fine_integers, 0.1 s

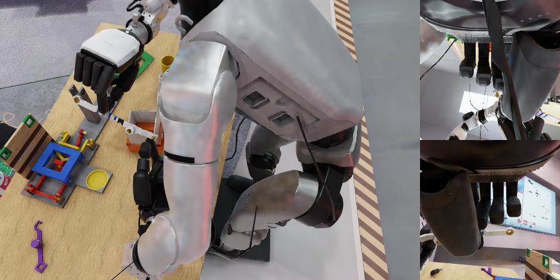R 226 35 356, 12 71 -70, 2 70 71, 3, tips 6 105 211, -9 149 197, -14 79 131, -32 79 122, -51 87 115. L 122 79 320, 60 -55 58, -8 68 73, 26, tips -57 -97 195, -70 -169 185, -50 -79 119, -66 -78 108, -83 -83 96. Camera -54 359 879, 8 -48 -87, -99 -17 0
22625,3476,35648,924,28033,11761,283,558,10517,21107,-883,14930,19680,-1431,7865,13098,-3170,7937,12176,-5145,8710,11521,12181,7926,32025,7603,5801,3335,2646,-5684,-9683,19518,-7036,-16863,18537,-4970,-7921,11910,-6556,-7846,10800,-8327,-8327,9577

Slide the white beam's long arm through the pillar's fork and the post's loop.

22650,3486,35669,918,28024,11759,0,562,10495,21104,-881,14897,19672,-1430,7864,13095,-3169,7937,12173,-5145,8710,11519,12253,7758,31971,7390,5817,3209,3287,-5684,-9746,19530,-7030,-16786,18536,-4967,-7920,11903,-6555,-7846,10798,-8326,-8327,9576
